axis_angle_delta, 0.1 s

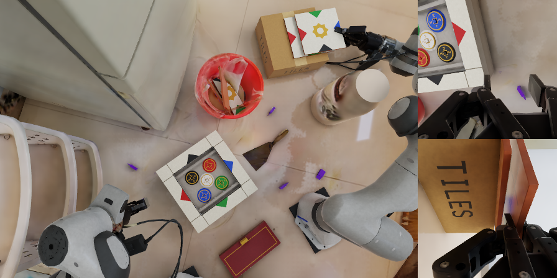R 584 -724 117, 76 65 0, 1 0 100, 8. L 370 241 257, -4 -24 -97, 13 96 -25, 48. Camera 373 42 1100, 8 -11 -99, -49 -87 5

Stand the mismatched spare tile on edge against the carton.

right position: 0.1 0.2 3.0; rotation: 0.72 0.68 0.16 0.2; gripper: 0.0
left rotation: 0.53 0.12 -0.84 0.1; gripper: 4.8
